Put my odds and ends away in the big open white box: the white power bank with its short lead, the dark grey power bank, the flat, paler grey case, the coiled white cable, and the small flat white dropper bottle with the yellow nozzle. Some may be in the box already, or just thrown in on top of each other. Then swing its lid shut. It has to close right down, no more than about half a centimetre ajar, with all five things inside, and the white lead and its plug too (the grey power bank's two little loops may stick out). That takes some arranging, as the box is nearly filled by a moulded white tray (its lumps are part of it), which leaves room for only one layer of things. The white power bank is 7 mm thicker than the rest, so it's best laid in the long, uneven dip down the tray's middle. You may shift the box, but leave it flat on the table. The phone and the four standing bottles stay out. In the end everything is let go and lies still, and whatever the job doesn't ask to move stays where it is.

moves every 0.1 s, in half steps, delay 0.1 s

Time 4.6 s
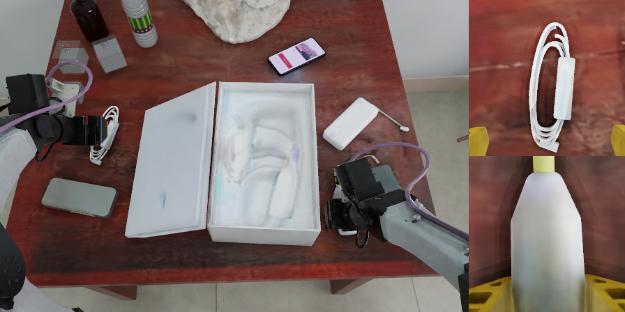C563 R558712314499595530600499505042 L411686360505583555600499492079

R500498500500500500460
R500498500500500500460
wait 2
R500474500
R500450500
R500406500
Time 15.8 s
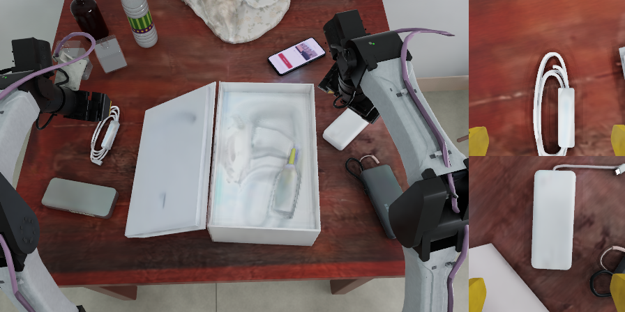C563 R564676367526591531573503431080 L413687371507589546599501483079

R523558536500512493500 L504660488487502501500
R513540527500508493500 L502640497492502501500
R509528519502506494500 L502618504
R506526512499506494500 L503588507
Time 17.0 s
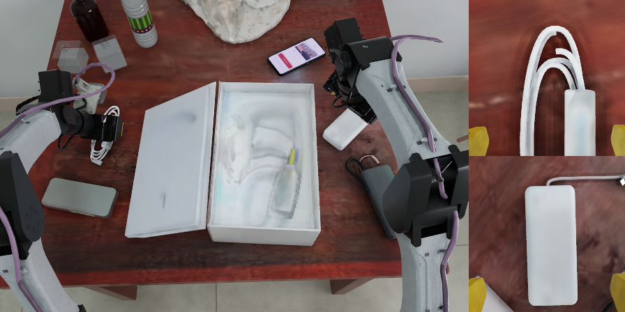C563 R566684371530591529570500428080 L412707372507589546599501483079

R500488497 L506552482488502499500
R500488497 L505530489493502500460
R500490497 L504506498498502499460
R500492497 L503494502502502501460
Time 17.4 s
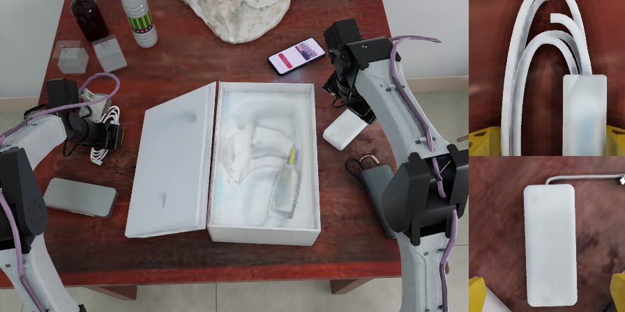C563 R566684371530591529570500428080 L412712370507591541599500483052

R500494497 L502494501502502501460
R498494499 L502494501502502501460
R500494500 L499494502502500501460
R500494500 L499496502
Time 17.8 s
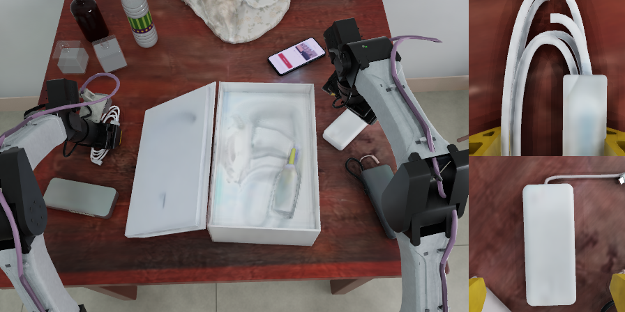C563 R566684370530591529570500428080 L412712370507591541598500483052

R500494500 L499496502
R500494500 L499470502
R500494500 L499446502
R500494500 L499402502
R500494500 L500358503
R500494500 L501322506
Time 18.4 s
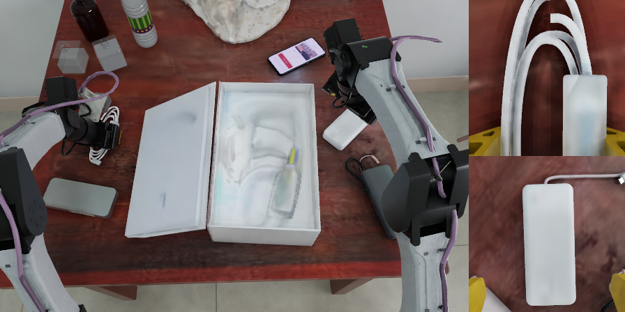C563 R566684370530591529570500428080 L412707369507592539599500483052

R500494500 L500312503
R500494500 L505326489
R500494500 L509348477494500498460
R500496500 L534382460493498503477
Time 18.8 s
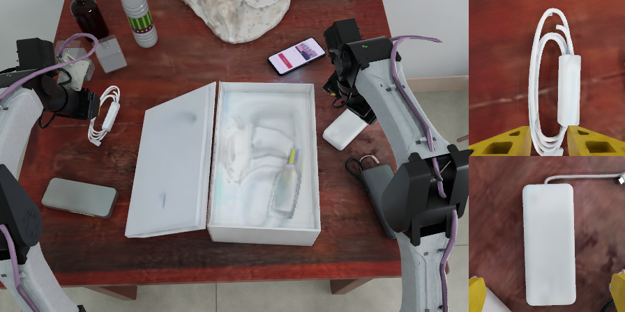C563 R566683370530591529570500428080 L412679374506588546599502483010

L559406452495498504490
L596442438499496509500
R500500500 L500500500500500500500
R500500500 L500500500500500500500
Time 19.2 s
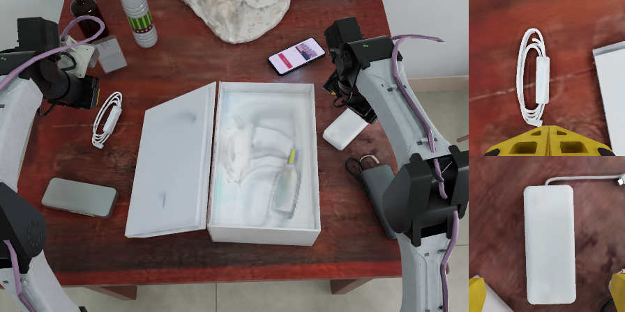C563 R566683370530591530570500428080 L425669369506589545597504478000

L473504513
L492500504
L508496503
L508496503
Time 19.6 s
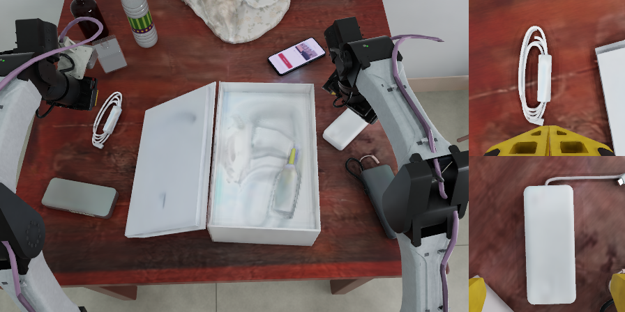C563 R566683370530591530570500428080 L419670370504589545598505481000

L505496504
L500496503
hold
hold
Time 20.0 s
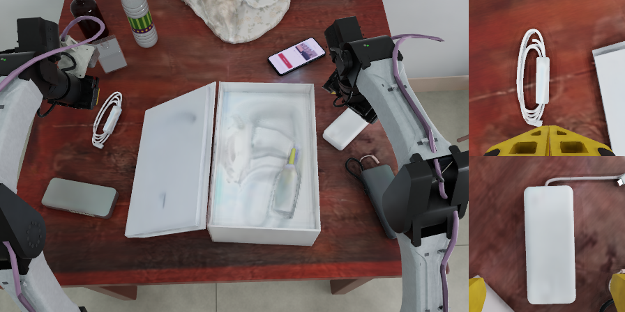C563 R566682371530590530570501428080 L420669371505588546598505481000

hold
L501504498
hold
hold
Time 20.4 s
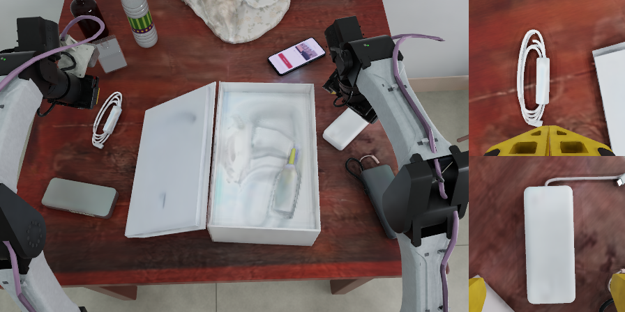C563 R566682370530591530570500428080 L420670370505589546598505481000

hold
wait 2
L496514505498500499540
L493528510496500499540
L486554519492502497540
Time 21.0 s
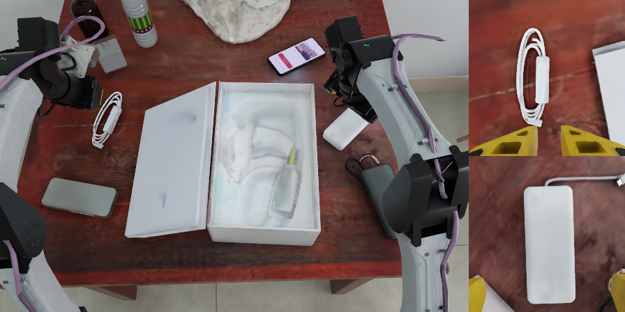C563 R566682370530591530570500428080 L420672371505590544598504481043

L481572526491502499540
L478580531491502496533
L471578533492502497514
L470572535495502496500
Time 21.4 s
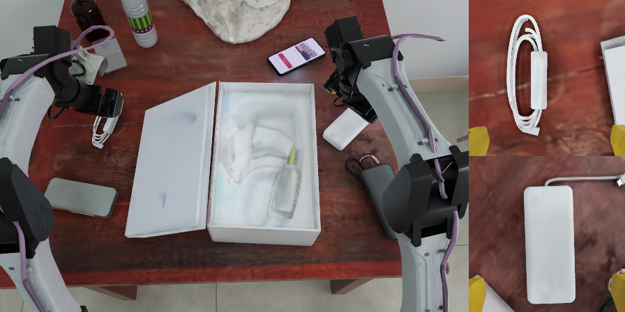C563 R566682370530591530570500428080 L418687374506593536598501480080

L471570533495504496500
L479572529
L481574526
L486552517
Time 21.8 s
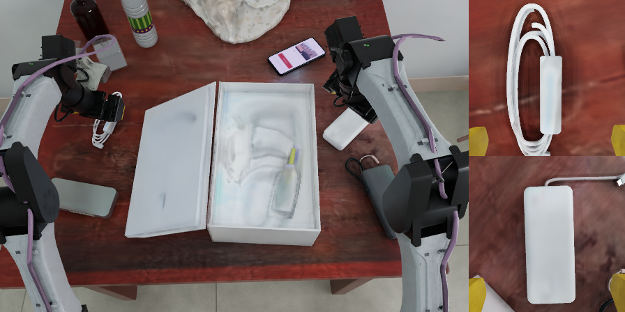C563 R566682370530591530570500428080 L415698378507594533598500479080

L487552511
L489554505
L490558503
L489556502
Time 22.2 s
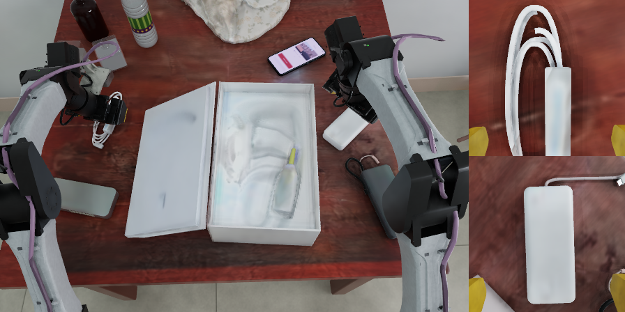C563 R566682370530591530570500428080 L415703380507594534598501478080

L490548500
L490540500
L490536497
L491536496
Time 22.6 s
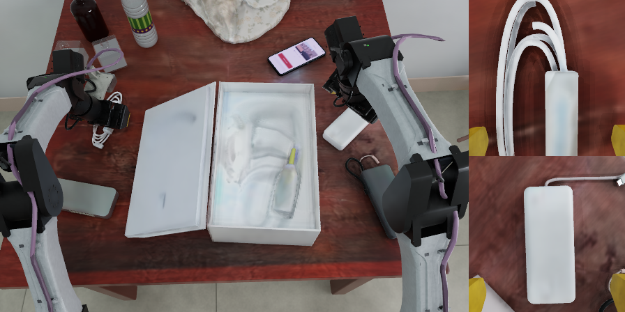C563 R566682370530591530570500428080 L414708381507593535598501478080

L492532494
L491534491
L490534493
L491532491
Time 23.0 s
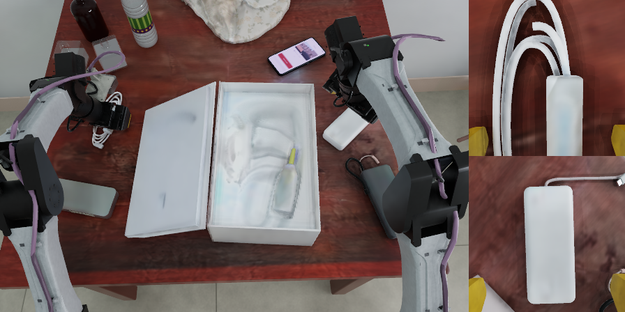C563 R566682370530591530570500428080 L414710381507593535598501478080

L491530491
L493526490
L493522490
L493520490
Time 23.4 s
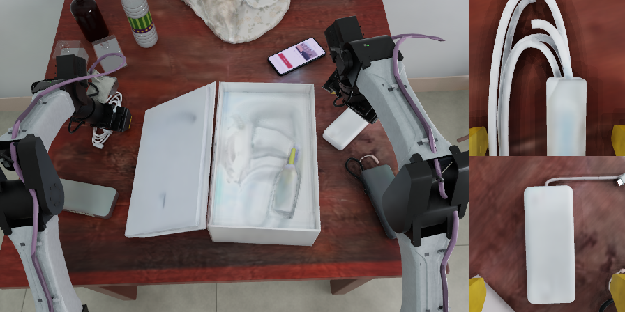C563 R566682370530591530570500428080 L414711381507593536598501478080

L493520490
L493520490
L493518490
L495510494
